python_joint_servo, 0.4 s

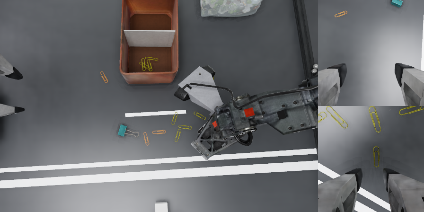R joints 7 11 31 1 51 59, -51 -140 41, 1 -2 -100, 63 -77 2, 25. L joints 9 -50 57 -4 52 5, 22 251 190, 3 -53 -85, -100 -8 1, 56. Camera -130 6 714, 21 -2 -98, -6 -100 1
right.servo_j([0.131, 0.192, 0.535, 0.009, 0.898, 1.032])
right.gripper.move(0.025)
left.servo_j([0.154, -0.881, 0.991, -0.071, 0.900, 0.090])
left.gripper.move(0.056)

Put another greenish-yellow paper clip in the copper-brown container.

right.servo_j([0.137, 0.191, 0.536, 0.006, 0.892, 1.040])
right.gripper.move(0.023)
left.servo_j([0.121, -0.886, 1.001, -0.040, 0.923, 0.046])
left.gripper.move(0.057)
